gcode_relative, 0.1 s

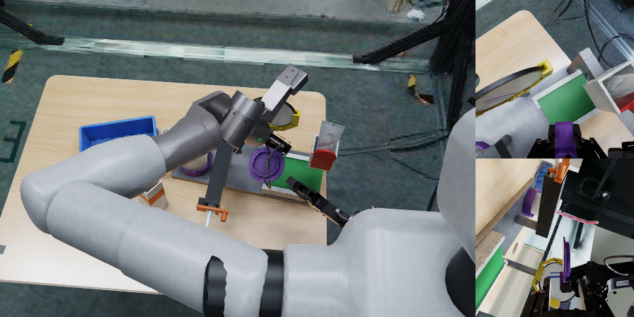R 331 143 167, 61 78 -11, -18 27 95, 37. L 420 178 183, 34 -36 -87, -60 -79 10, 22. Camera -147 225 1115, 49 4 -87, 8 -100 0

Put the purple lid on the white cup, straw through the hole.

T1 G91 G1 X-0.3 Y0.0 Z0.3 A0.0 B0.0 C0.0 S36.8
T2 G91 G1 X1.0 Y-2.6 Z-0.4 A0.0 B-0.5 C-0.4 S0.0
